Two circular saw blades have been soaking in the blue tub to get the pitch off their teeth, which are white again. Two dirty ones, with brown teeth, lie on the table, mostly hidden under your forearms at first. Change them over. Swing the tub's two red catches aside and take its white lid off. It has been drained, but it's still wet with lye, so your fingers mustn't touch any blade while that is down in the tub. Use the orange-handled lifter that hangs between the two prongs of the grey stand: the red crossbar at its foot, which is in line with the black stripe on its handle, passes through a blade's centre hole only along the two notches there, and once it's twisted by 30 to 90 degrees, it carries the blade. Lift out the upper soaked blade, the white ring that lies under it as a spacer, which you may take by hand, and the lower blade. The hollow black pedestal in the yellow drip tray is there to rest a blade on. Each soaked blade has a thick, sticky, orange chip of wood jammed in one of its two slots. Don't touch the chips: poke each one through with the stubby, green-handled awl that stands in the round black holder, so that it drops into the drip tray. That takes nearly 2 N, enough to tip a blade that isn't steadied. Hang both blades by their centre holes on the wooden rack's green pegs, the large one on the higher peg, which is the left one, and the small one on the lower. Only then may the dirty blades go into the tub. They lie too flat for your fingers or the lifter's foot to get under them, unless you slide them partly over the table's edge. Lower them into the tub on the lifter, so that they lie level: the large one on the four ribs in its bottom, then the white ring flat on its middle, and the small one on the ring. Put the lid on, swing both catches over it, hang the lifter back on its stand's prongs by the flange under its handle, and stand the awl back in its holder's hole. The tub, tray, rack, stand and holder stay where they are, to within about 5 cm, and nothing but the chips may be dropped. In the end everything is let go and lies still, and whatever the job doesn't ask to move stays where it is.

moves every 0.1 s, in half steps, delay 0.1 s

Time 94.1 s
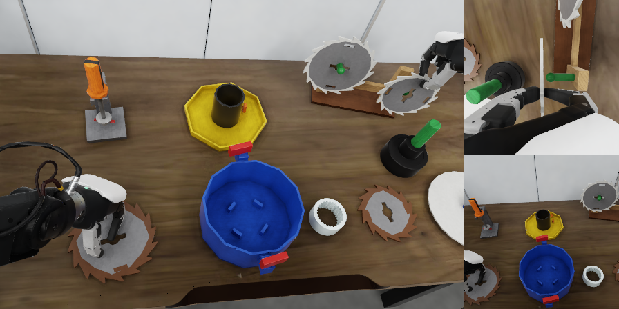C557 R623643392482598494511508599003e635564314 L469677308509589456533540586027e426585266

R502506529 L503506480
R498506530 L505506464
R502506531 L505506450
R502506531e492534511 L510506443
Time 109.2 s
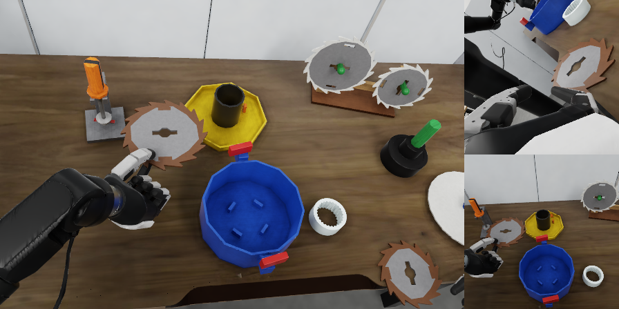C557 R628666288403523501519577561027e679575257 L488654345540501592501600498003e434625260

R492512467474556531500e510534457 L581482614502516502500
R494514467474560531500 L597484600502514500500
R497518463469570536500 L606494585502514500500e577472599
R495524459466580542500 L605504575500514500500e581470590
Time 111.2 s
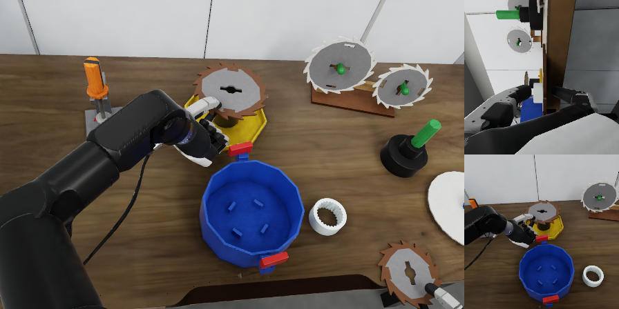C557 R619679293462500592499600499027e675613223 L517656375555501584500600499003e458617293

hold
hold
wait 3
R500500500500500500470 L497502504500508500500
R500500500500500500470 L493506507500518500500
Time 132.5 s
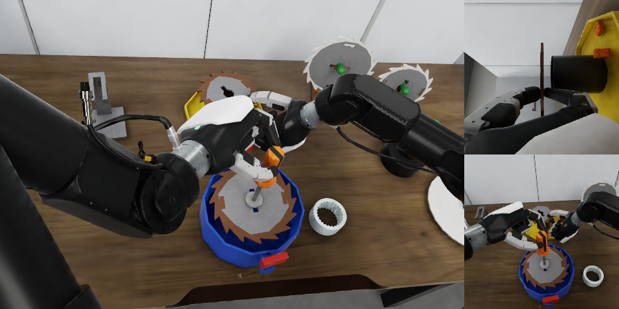C557 R531656380415501552499600498003e612617321 L534620324581558492516490598024e457553291

L499494504
L499496504
hold
hold
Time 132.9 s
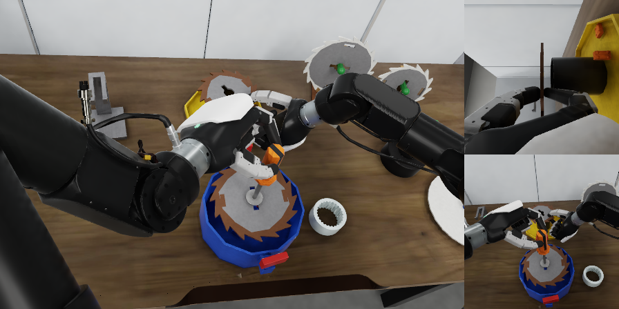C557 R531656380415500552499600498003e612616321 L534620325581558493516490598024e456553291

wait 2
R505506507 L501512496
R509510511500502500500 L501522494498500498490
R509516509 L501538496
R504520503 L501548496
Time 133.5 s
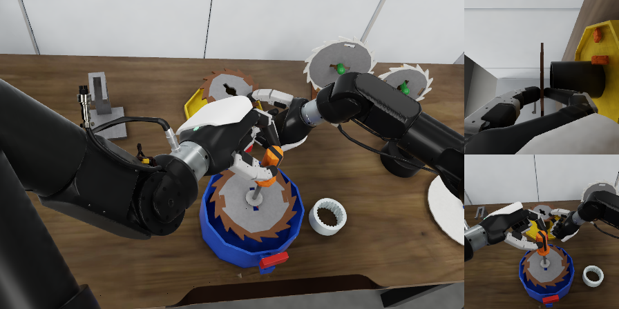C557 R532656382415500553499600498003e612616321 L534621325582557493516489598024e456554291

R500516498 L498554500e484566516
R498508498 L498554500e480570511
R500506498 L498552500
R500504498 L500552498
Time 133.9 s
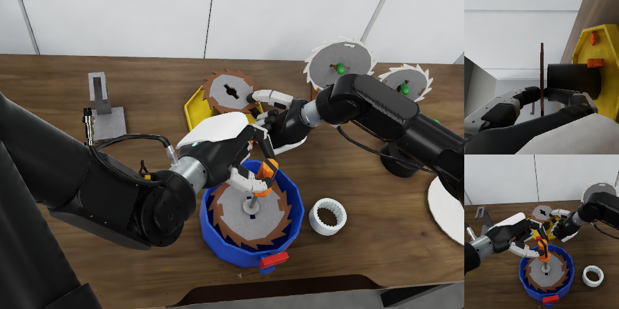C557 R532657382415500553499600499003e611617321 L534629324582557492517489598024e454564294

Re504490503 L502540498
Re504490503 L500532498e484548498
L498524500e479544493
L500522498
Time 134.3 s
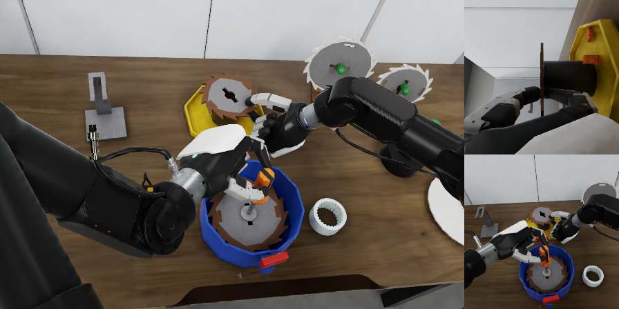C557 R532659381415500552499600498003e611616321 L535637324582557492517489598024e453573296

L498514500
L498510500
L498508500
L496508499
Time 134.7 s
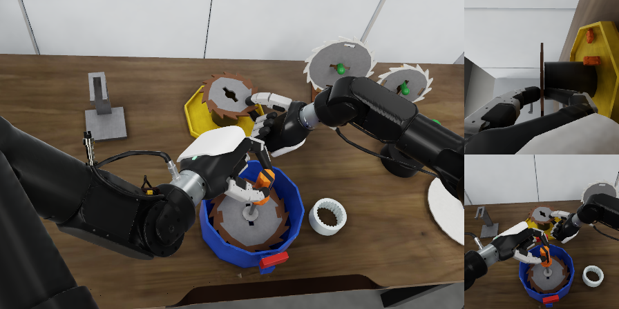C557 R532659382415500553500600498003e611616321 L535638325583556493516489598024e451577295

L496508499498514502490
L496508499500528502490
L492508501498536502490e480492483
L490508503498540502490e482498485
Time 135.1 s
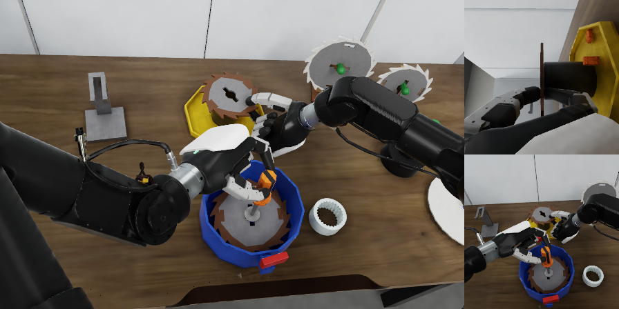C557 R532659382415501553500600498003e611616321 L536638324581556482530488595024e450576294

L489506505500542502490
L491506505500542502490
L493506505500544502490
L495506507500544502490e501542506
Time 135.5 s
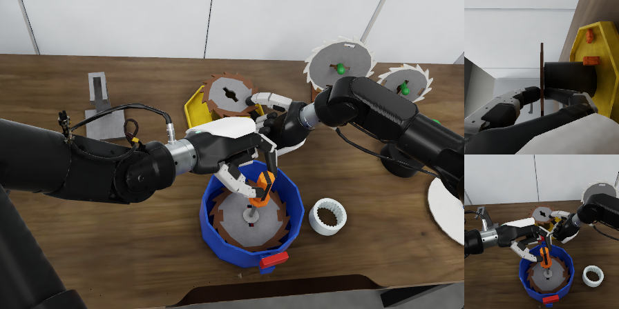C557 R532659382415501553500600498003e611616321 L535638323572556458557488581024e448577293

L497508506501542504490e481586491
L497504508500536500490
L497504508499518496490
L499504508
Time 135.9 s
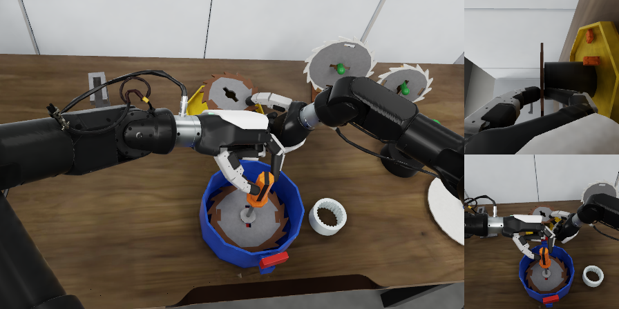C557 R532659382415501553499600498003e611616321 L535638323555558440578490562024e447588292

L500504502
L502504498
L503506496
L501506496
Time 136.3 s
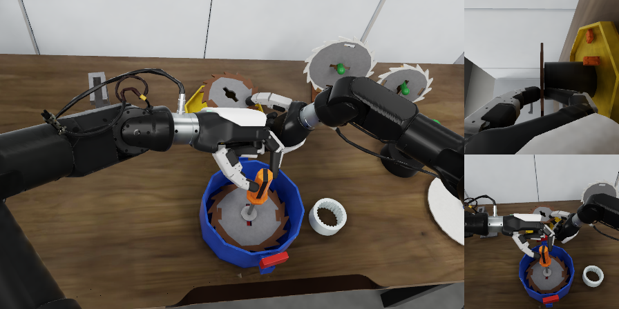C557 R532659382415501553499600498003e611616321 L534638324556557440578488561024e446593291

L501504496
L501504496
L501504496
L501504496
L500502498
R500500500500500500533 L502498498
R500500500500500500533 L502492498
R500500500500500500518 L504488501
R500500500500500500506 L504484503e493520491
R518502488 L504482503e489526488
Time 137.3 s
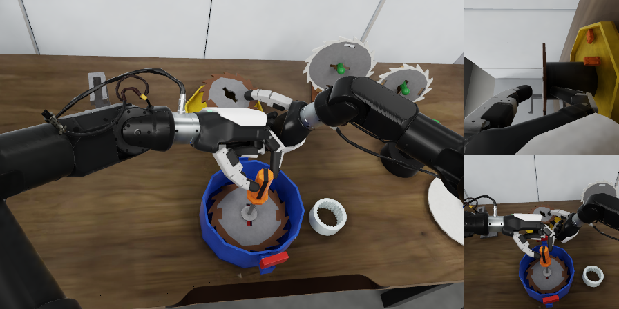C557 R532659382415500553499600498025e612616321 L534638324555557439578490561024e446593291

R537502477 L503476505500498498490
R553502469 L503472505
R557508465 L504466503e493508493
R558508457507492495500 L504460503e493510491
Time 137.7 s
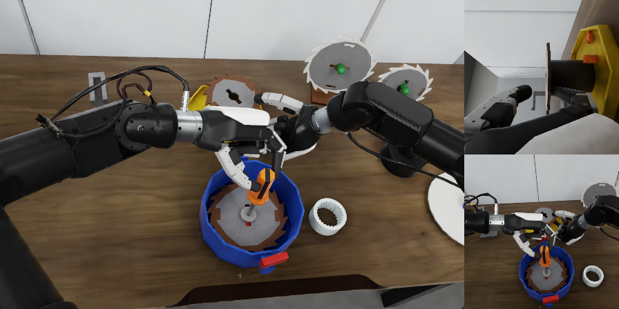C557 R538657378415499553499600500026e620616319 L535636324554557438579492561024e446596290

R559506450514484490500 L505454505
R558508445525470481500 L502470502
R550510442533458476500 L500482502
R540508443538454475500e552450491 L500486502e497518494
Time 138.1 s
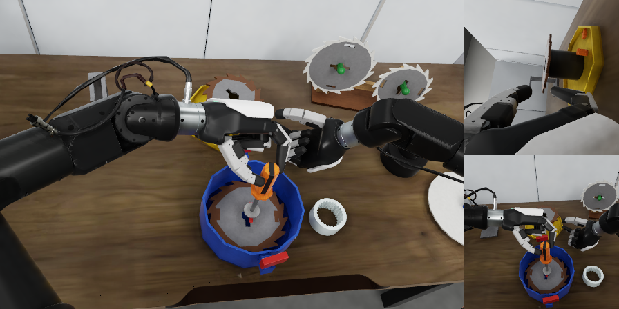C557 R548658370409501540507599514026e632614315 L535632324554557439579491561024e445597290

R536508446538454475500e543442496 L500488502e497524492
R533508448538452471500 L502488502
R531502454538452473500 L502494500
R529504451538454475500 L500496500
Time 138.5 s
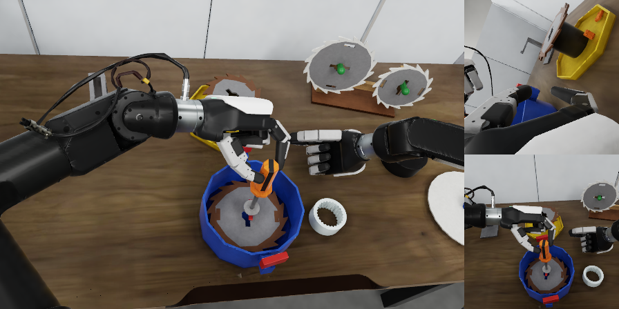C557 R555660361402509515514590540026e640607313 L535631325555557439578490561024e444599289

R529506449538454473500 Le501524494
R529506447536454473500e521448497 Le501528494
R529504449536454473500e516444498
R529502453538454473500
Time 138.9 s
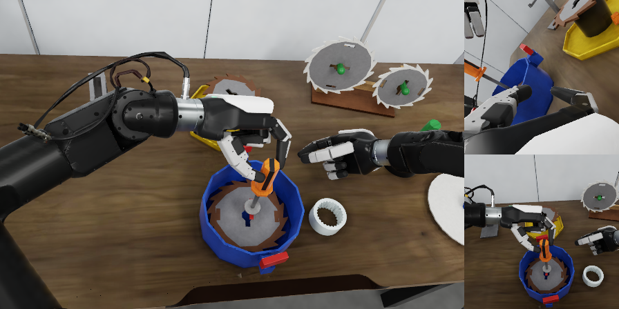C557 R560660352404527488512573568026e645600312 L535630325555557439578490561024e445602288

R529502453538454475500
R529502449538454475500
R529506447536454475500e506450497 Le503522496
R529506449536454475500e500444500 Le503524496
